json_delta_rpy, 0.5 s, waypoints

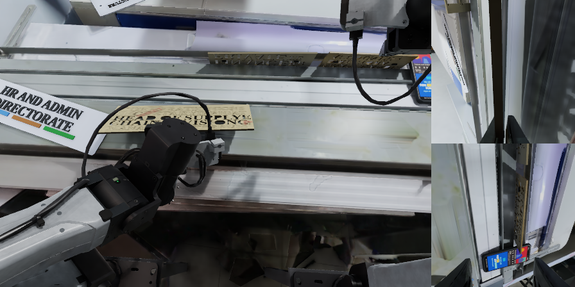R 393 -252 243, 43 -6 -90, 90 0 43, 47. L 288 118 94, 83 7 -55, -56 -2 -83, 7. Camera 48 -1 551, 42 6 -91, 6 -100 -4

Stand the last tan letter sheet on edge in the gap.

{"right": {"position": {"x": 0.0, "y": 0.0, "z": 0.1}}, "left": {"position": {"x": 135.3, "y": 140.0, "z": 68.9}, "rotation": {"roll": -2.1, "pitch": 28.0, "yaw": -3.8}, "grip": 0.00}}
